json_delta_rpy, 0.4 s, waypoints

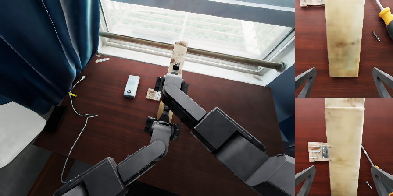R 585 -75 134, 41 -10 -90, -25 -97 -1, 100. L 410 -32 82, 43 -11 -90, -24 -97 0, 99. Base. Camera 217 24 684, 50 3 -87, 2 -100 -2

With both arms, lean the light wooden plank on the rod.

{"done": true}
